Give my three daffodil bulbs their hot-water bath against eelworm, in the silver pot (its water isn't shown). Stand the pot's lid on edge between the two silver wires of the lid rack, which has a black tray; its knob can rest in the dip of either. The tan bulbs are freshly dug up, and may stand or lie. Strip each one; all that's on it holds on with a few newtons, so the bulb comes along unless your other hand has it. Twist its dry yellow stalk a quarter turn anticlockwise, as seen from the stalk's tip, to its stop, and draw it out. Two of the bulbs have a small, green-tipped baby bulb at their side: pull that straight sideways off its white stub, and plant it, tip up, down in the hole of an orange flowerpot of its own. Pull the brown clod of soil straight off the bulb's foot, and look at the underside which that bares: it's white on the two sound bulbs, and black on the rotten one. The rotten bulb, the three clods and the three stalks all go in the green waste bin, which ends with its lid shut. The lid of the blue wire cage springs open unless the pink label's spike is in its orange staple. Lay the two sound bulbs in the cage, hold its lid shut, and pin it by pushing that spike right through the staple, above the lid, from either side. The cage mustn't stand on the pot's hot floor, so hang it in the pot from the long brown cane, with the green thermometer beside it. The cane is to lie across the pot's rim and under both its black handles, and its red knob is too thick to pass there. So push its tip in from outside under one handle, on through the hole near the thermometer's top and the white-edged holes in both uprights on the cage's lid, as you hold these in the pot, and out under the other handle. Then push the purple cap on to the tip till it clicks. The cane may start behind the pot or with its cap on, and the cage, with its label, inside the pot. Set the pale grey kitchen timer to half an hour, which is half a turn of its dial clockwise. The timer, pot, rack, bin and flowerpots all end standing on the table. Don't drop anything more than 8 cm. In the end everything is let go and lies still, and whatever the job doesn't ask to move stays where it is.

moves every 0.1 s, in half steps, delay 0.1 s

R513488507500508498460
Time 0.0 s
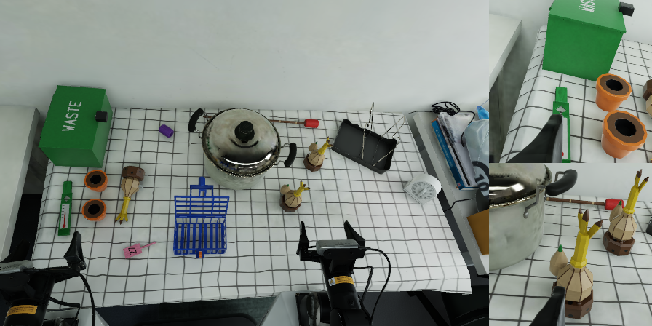C561 R576677303503534594598483503101 L421680289492534594598484514101

R529476517500516498460
R551456533498526496460
R566438546501534494466
R574438553501534492479
R574444553503530492493
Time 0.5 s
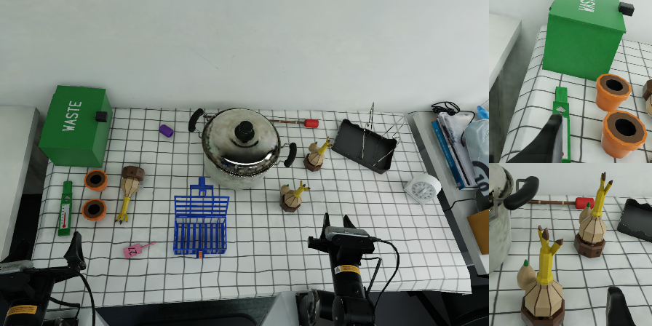C561 R584672308517537591598482489037 L421680289492534594598484514101

R562456546501524492500
R564464546501520494500
R568470548501520494500
R568474548501520494500
R572480547501518494500
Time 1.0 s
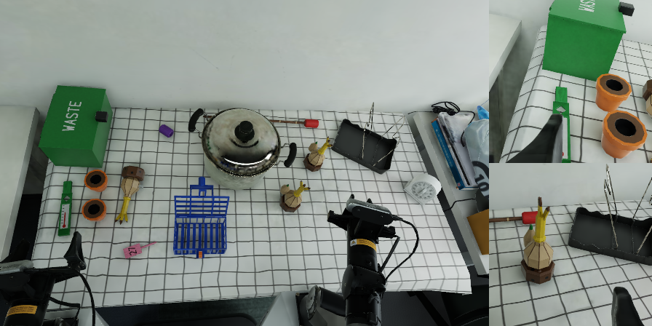C561 R598665316535538586594480471033 L421680289492534594598484514101

R576486547500516496500
R580492547500516496500
R580498545500514498500
R581504541500514498500
R581510539500512500500
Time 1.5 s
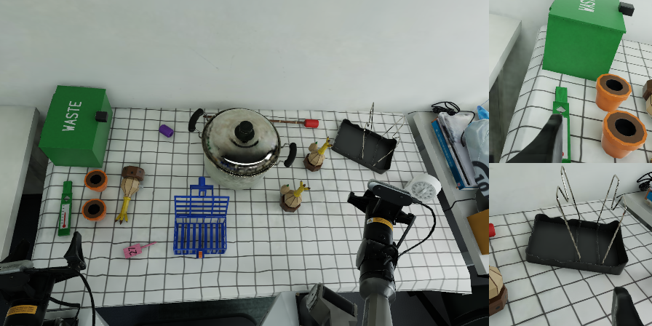C561 R616665325546540579589478459033 L421680289492534594598484514101

R560506527502508498500
R560510523502508500500
R566518524502508500500
R578524525502510502500
R559516519502506500500
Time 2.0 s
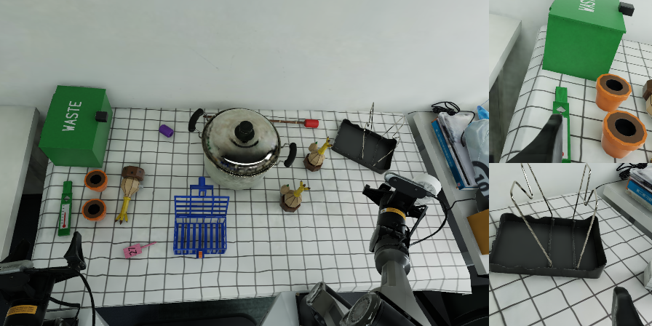C561 R628670329551542575586480453033 L421680289492534594598484514101

R557520515502506502500
R563530514504508502500
R575538513504508504500
R557526509504506502500
R556528505504506502500
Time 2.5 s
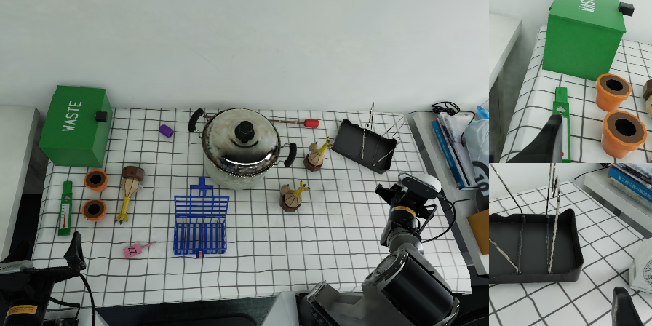C561 R641678331554544572583483447033 L421680289492534594598484514101

R560536503504506504500
R568546500503508506500
R550534500504504504500
R549534496506504505500
R547536494506504505500
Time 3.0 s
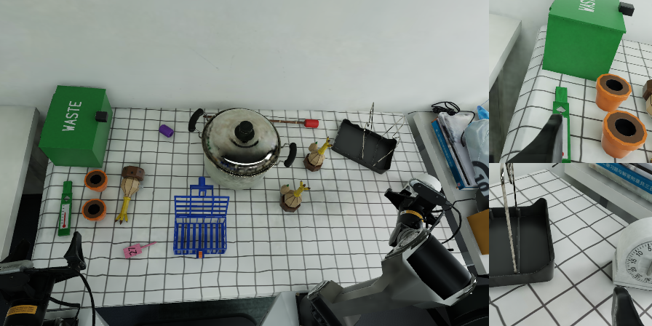C561 R652686331556546569581488442033 L421680289492534594598484514101

R547538494506504505500
R541534494504504502500
R532524497504502502500
R526520496504502500500
R522516498504502500500
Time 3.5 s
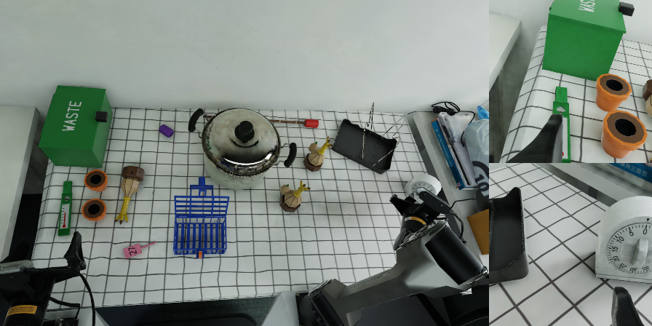C561 R660694328557546568579493439033 L421680289492534594598484514101

R518514498
R518512498504502500500
R518512498
R516512497
R516510497502500500500
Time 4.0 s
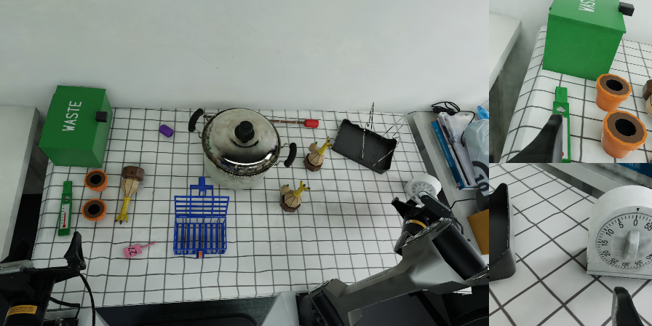C561 R662698327558546567578495437033 L421680289492534594598484514101

R512506499
R508502501
R506502503
R506500503
R506500503
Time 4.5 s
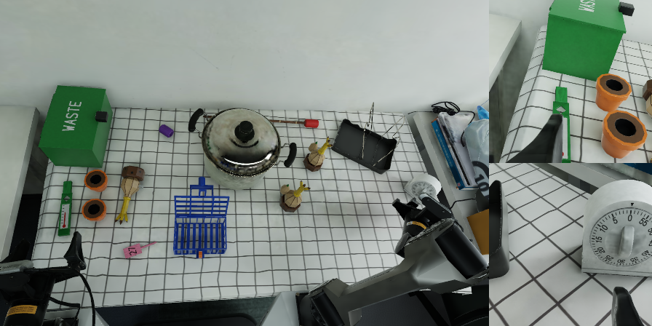C561 R664699327558546567577495437033 L421680289492534594598484514101

R504498502
hold
hold
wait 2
R507504511
R512510523
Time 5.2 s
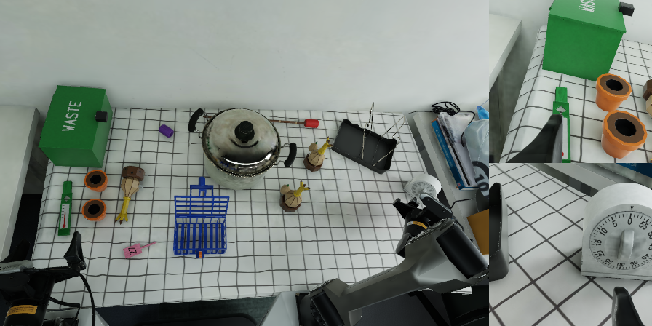C561 R664699327558546568578495437033 L421680289492534594598484514101

R522516542
R529522553
R532524551
R530526543
R521524532
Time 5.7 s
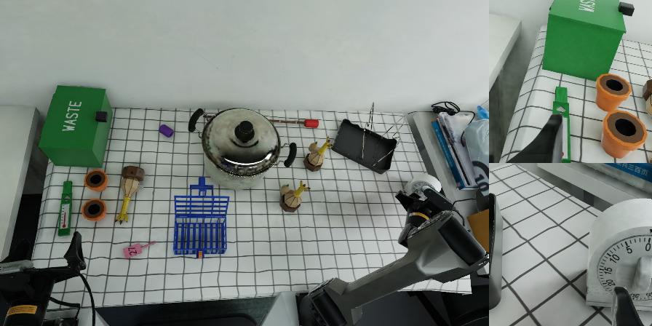C561 R671702337557544569578495438033 L421680289492534594598484514101

R516520523
R509514515
R507512511
R501510506
R500508504
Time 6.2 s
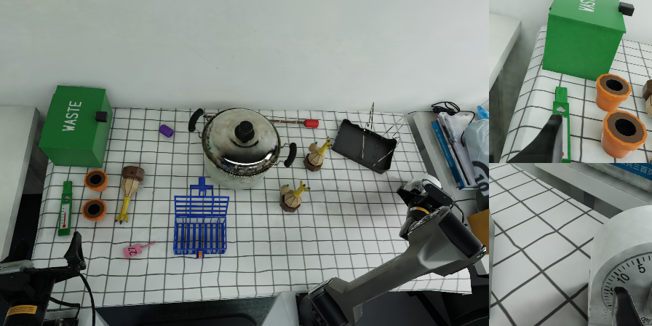C561 R674704340558545569578495438033 L421680289492534594598484514101

R498506502
R498506502
R498506500498502502475
R496506500498502502475
R496504500498500502489
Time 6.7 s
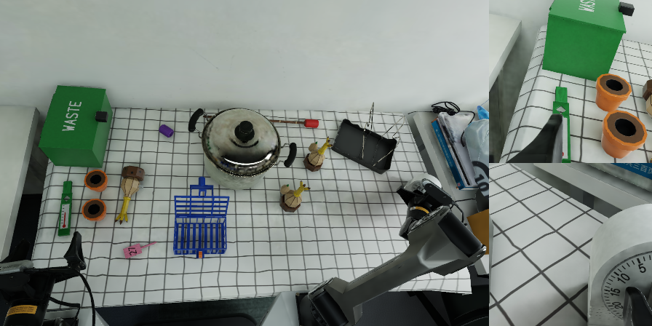C561 R674704340558545568577496437010 L421680289492534594598484514101

R496504500
R496504500
R496504500
R496504500512510519500
R498504500527520537500
R496504500538526550500
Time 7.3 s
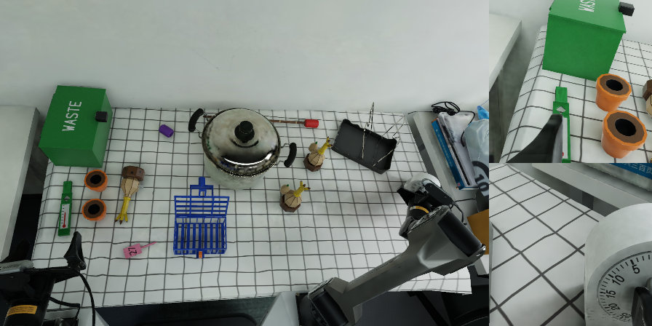C561 R674705341558545568576501435009 L421680289492534594598484514101

R498504498541530554500
R498504498543530554500
R498504498543530554500
R498504498543530556500
R498504496543530556500
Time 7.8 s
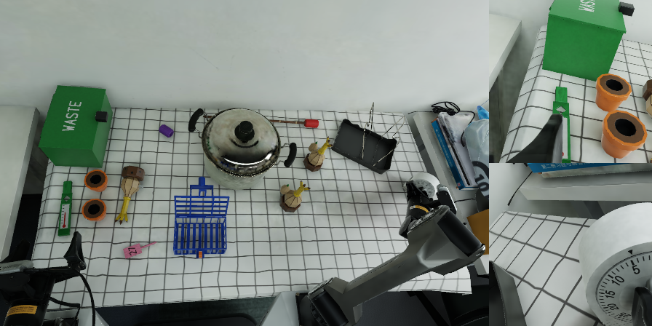C561 R673705341556545570550549428009 L421680289492534594598484514101

R498504496543530556500
R498504496541530554500
R498504496541530554500
R499506494541530556500
R499506494541530556500
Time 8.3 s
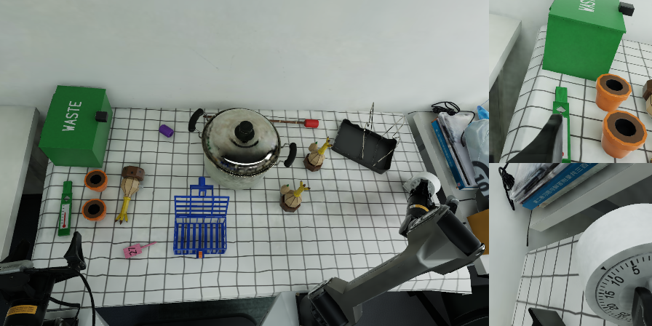C561 R673705342555543571511581442009 L421680289492534594598484514101

R499508492541530556500
R499510492541530556500
R499510492541530556500
R497512492527520538500
R497512490512510523500
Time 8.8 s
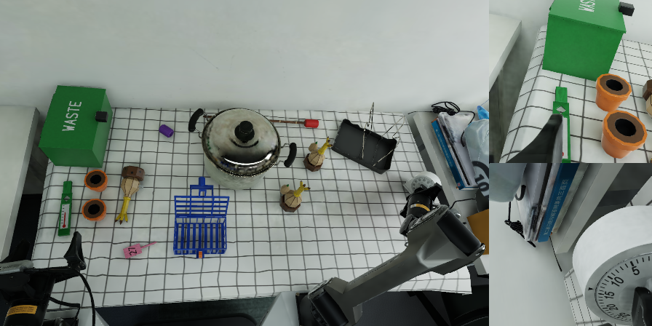C561 R672705343555541573471591471009 L421680289492534594598484514101

R497512490501504510520
R497514490497502506520
R499510492498500502510
R500502496
R502500496
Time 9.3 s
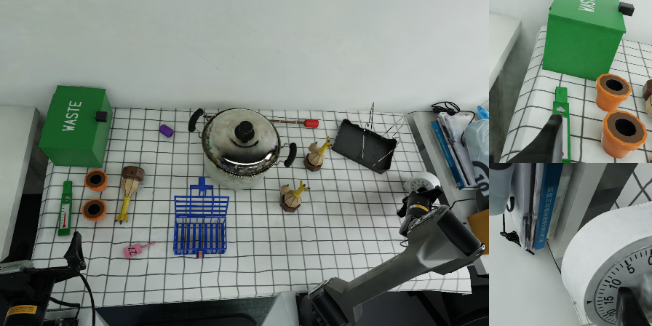C561 R671707342554544572466589471028 L421680289492534594598484514101

hold
R497494492
R493488485
R488484481
R490474481
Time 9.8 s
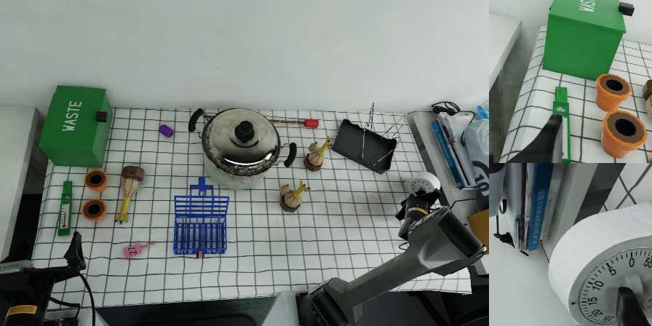C561 R670708339553546571465589470028 L421680289492534594598484514101

R489470487
R491470489
R495474493
R497476494
R495476493
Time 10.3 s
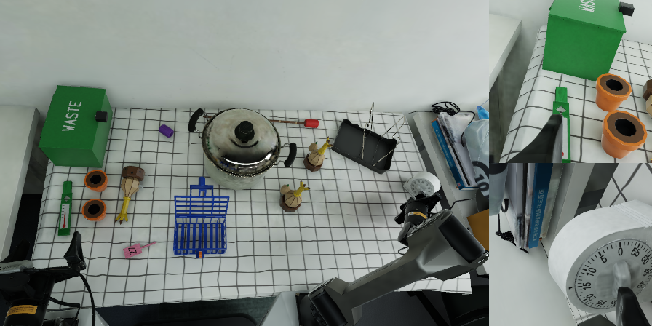C561 R668706336553546571465589470028 L421680289492534594598484514101

R493474491
R496476496
R500478500477482464500
R502480502452464432500
R502480502432448408500
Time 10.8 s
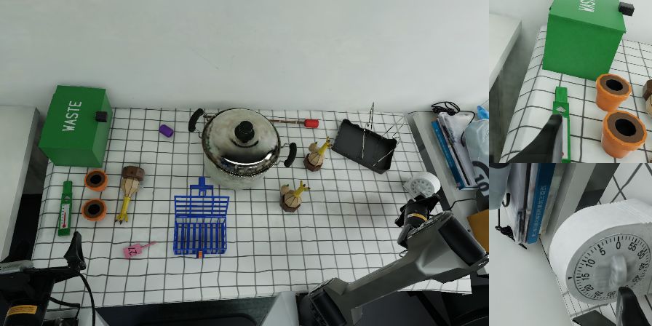C561 R666705334553546571474589462028 L421680289492534594598484514101

R502480504425444399500
R504480504423442397500
R504480504421442397500
R504480504421442397500
R504482504423442397500
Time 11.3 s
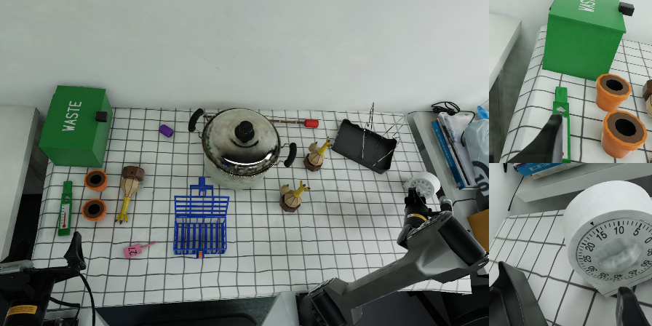C561 R668705334554548569549548427028 L421680289492534594598484514101

R502484504423442397500
R502484504423442397500
R502484504423442397500
R504484502423444397500
R504486502423444397500
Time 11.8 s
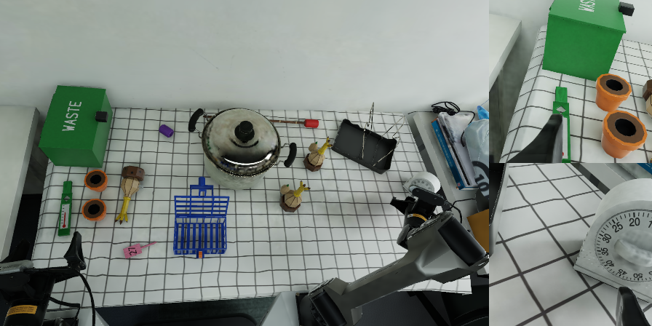C561 R668703334557547567582463456028 L421680289492534594598484514101

R504486502423444397500
R504486502423444397500
R504488500423444399500
R504488500448464431500
R504490500475482464500
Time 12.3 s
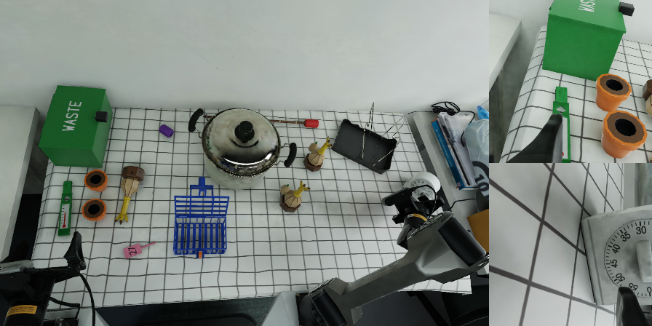C561 R667701336560543568539411522028 L421680289492534594598484514101

R504490500495496488500
R504488502
R504488502
R504490500
R504490500
R502490500
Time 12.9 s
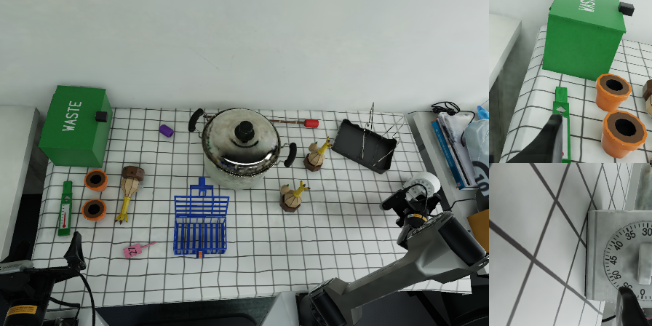C561 R667701336560542568529409531028 L421680289492534594598484514101

R502492500
R502494500
hold
hold
hold
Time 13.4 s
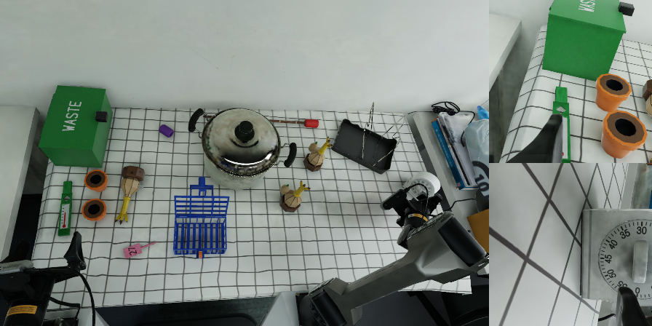C561 R668700336560541568528409530028 L421680289492534594598484514101

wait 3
R499502508498506498500
R499504514498512498500
R498506520498520496500
R498512522496524496500
R500516518494524495500
R503520514494524497500
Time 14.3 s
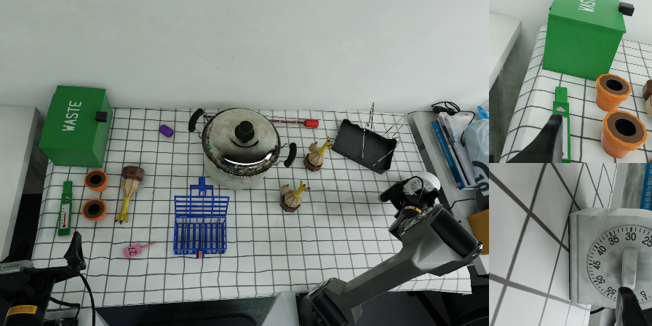C561 R668699339570539559528408527028 L421680289492534594598484514101

R509520515496516498500
R515518517498512498500
R517518518
R517518518
R515518515
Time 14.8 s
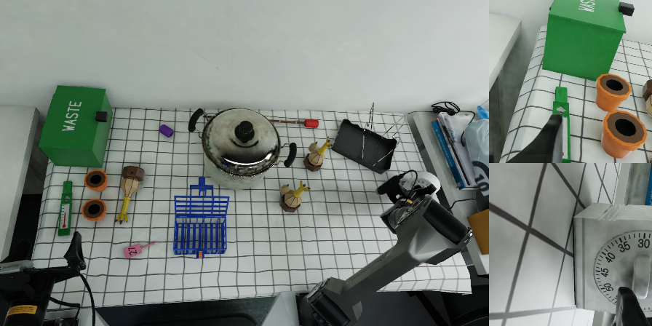C561 R670701341576538552529408526028 L421680289492534594598484514101

R515518515
R511518513
R509518513
R503518510
R501518506
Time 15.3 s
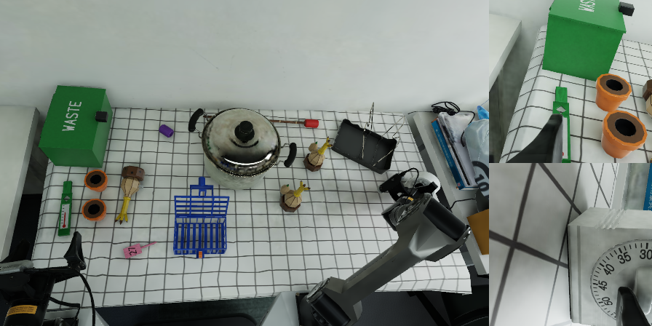C561 R673702343577537553528407525028 L421680289492534594598484514101

R500518504496498504500
R498518504496498504500
R498518504496498504480
R498516504497498506480
R498514504498498504492
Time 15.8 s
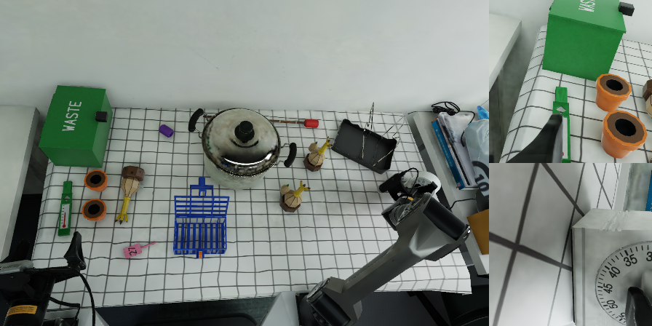C561 R673703343576537552528407525013 L421680289492534594598484514101

R500508502
R498508502
R498508500
R498508500519510518500
R498506500537520531500
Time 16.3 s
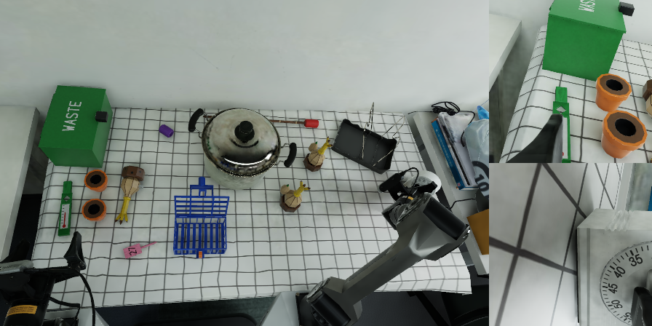C561 R674703344576538552529407524010 L421680289492534594598484514100

R498506498552526543500
R496506498558530547500
R498506498558530547500
R498506498558532547500
R498506498558532547500
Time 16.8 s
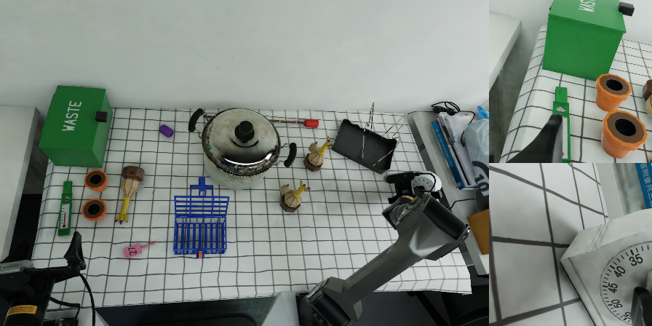C561 R674703343575540552554418484010 L421680289492534594598484514100

R496506498560532547500
R496506496560532547500
R498506496560532547500
R498506496560532547500
R498506496558532547500
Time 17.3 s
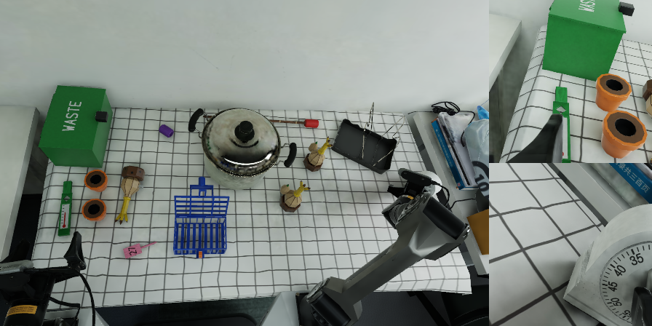C561 R674704343574541553567454442010 L421680289492534594598484514100

R498506496558532547500
R496506496558532547500
R498506496539522534500
R498506496520512520500
R499506494505506508519
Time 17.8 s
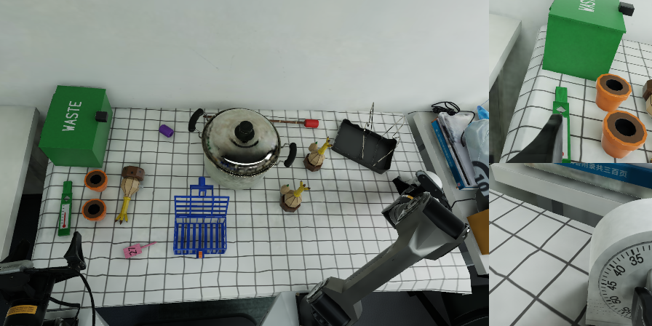C561 R674705343573543554560498420010 L421680289492534594598484514100

R499504494502504504519
R500500496500502500510
R502496496
R502496496
R502496498
R489488493
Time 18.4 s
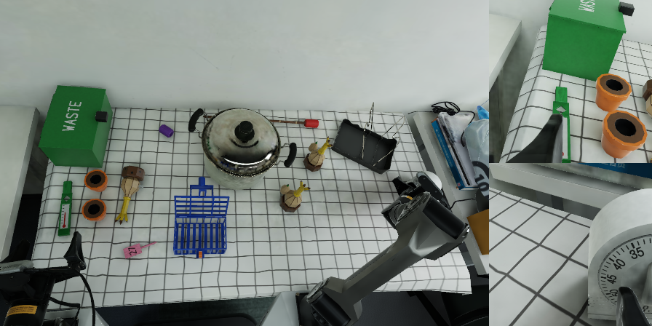C561 R673706342572545553559501419028 L421680289492534594598484514100

R475480488
R464472481
R464464481
R467462483505498494500
R471466487505498494500
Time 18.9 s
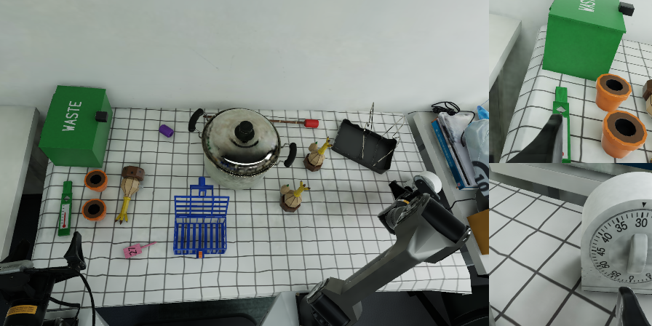C561 R667705337572546552558501419028 L421680289492534594598484514100

R480472494
R484474497
R488476497
R486476495
R486476495
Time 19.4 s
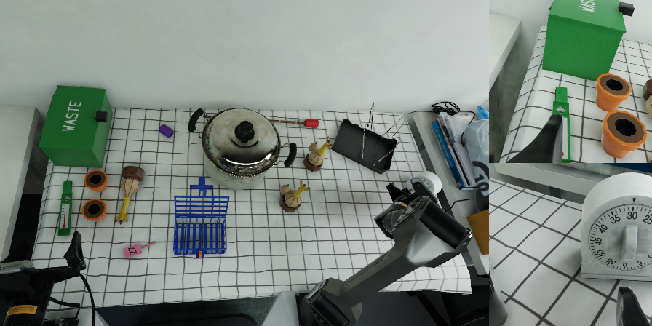C561 R664703335572546552558500419028 L421680289492534594598484514100

R486476497
R486476497
R490480499
R496482502
R498482504
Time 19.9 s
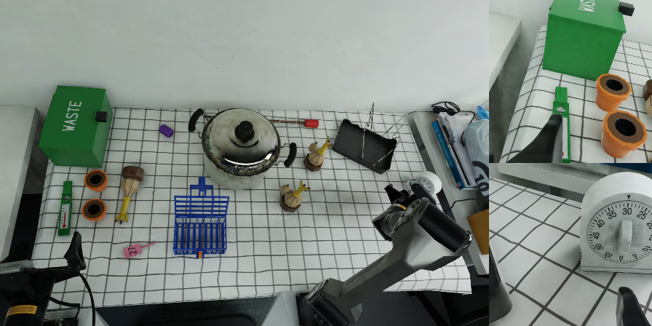C561 R662701333572545552558500419028 L421680289492534594598484514100

R499482506
R499484506
R499484506
R500486504
R500492504
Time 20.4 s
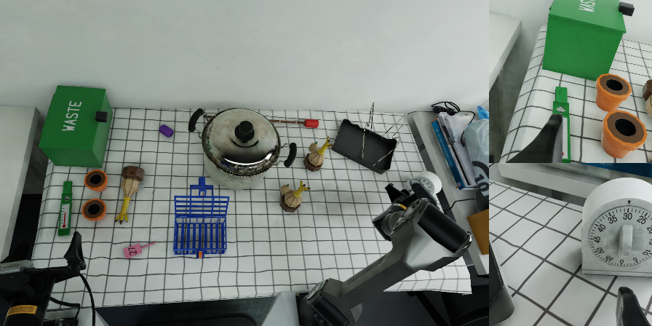C561 R662700333573544553559501419028 L421680289492534594598484514100

R500496502
hold
hold
hold
R483490515498494502533 L499498506497502508460
R465478529496486502533 L499496514495506514460
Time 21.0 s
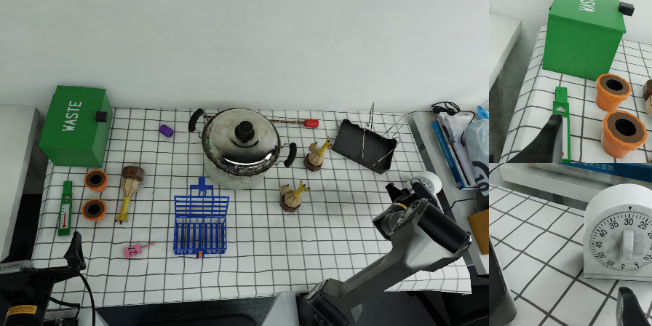C561 R661698334573543554559501419042 L421680289492535593598484514086

R446470539494480503518 L496492522494508522460
R436470541492476505500 L495484530496508526478
R430470542492476505500 L493478532497510530491
R451486528492482503500 L496480524500506522500
R448486525492482505500 L496478528502506524500
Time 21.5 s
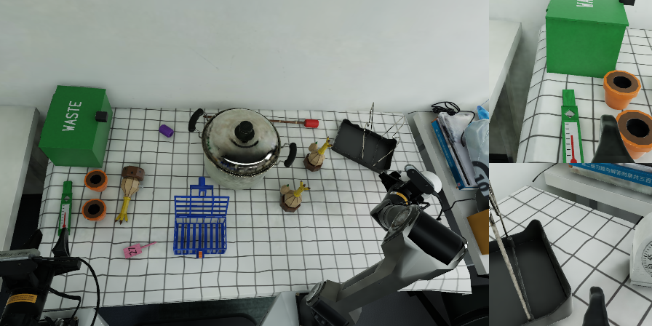C561 R650690343564544563570501428060 L419679293492539592600499510045

R439482527490480505500 L493478534500508526500
R429474532489476507500 L493474539499508530500
R444484525492480505500 L495476532502506524500
R444484523492482505500 L495476534502506524500
R437478527493480505500 L494476542502508528500
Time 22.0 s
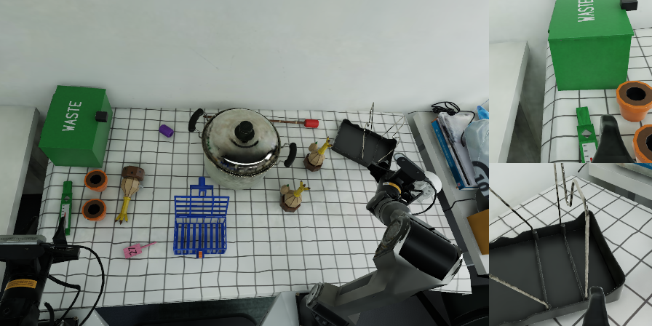C561 R639686348554549568578502437060 L417676299489539591599514506045

R427470530493478507500 L492470549501508532500
R446478523493484505500 L495472538502506524500
R444478519493484505500 L494472540504506524500
R436478518491482507500 L494474546504506526500
R426472522491478509500 L493470556503506530500
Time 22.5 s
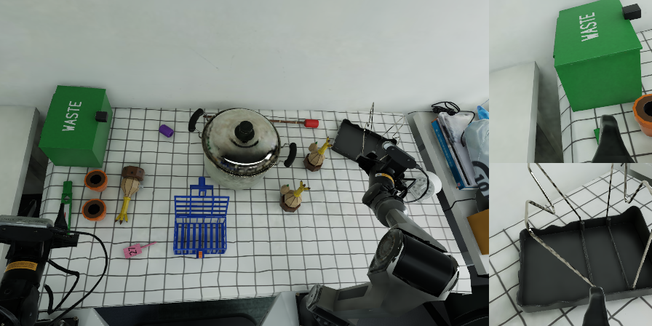C561 R625680353543553573585503448060 L416672307487537592595532500045

R442480517493482507500 L496474544504502522500
R440480515493482505500 L498476544504502522500
R432478514492480505500 L498480550502502524500
R422472517492476503500 L497478558502502526500
R441478513494482503500 L496482546504502520500
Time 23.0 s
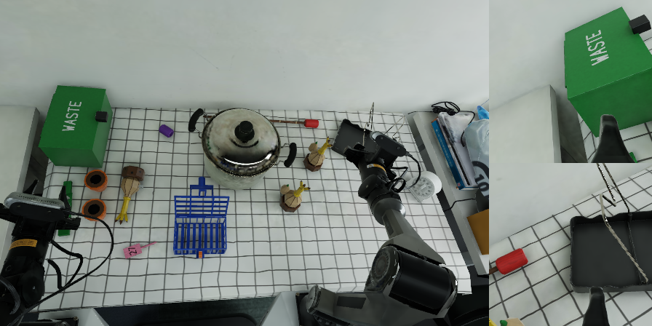C561 R613675356531557576591505459060 L416667315484535592588547497045

R439478509492480501500 L500486546502502520500
R431476508492478501500 L505488553502504522500
R419472509492474499500 L509486561501506530500
R439480507492480499500 L504488547502504522500
R440480503492480497500 L508494547500504520500
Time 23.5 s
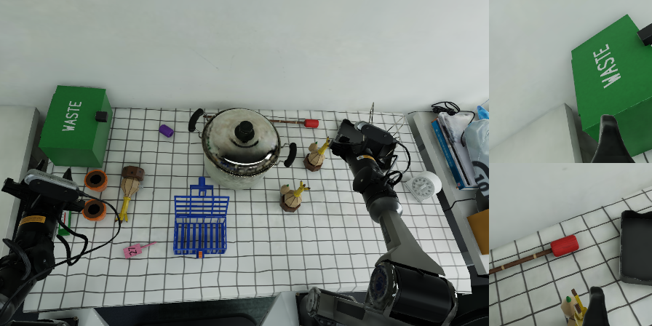C561 R598670359518560578596506473060 L416666326482533593579561494045

R432478500492478495500 L513496553500504522500
R420472501492474495500 L517498562502504526500
R442480501492480495500 L512496545502502520500
R442480497492480495500 L514500543502502520500
R434480494495476493500 L520504548500502524500
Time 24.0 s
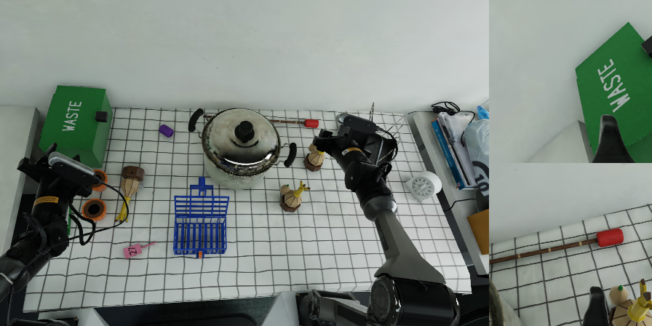C561 R584665360507562578599504488060 L419665336480530593568573491045

R422476493495472492500 L523508556500504528500
R442482495495478492500 L516504544500502520500
R440484495495478493500 L518508542500500520500
R432484492495476492500 L524512544500500524500
R421482489495472490500 L530518549498500528500
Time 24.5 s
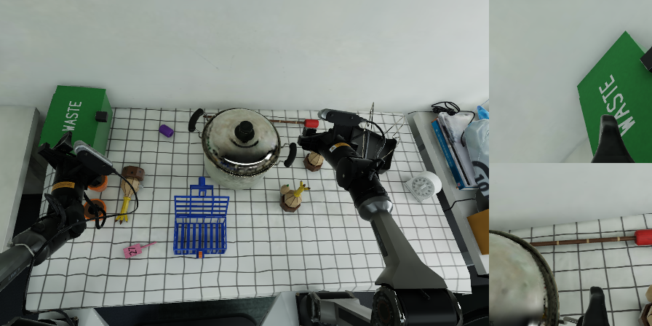C561 R569661359495564577600501505060 L425668346478528593553584487045

R441486491497478492500 L521512536498500520500
R443488489497480494500 L519514534500500520500
R435490488497478494500 L523520536500498524500
R421488485497474494500 L529526541500498528500
R443490489499480494500 L519518530498496520500
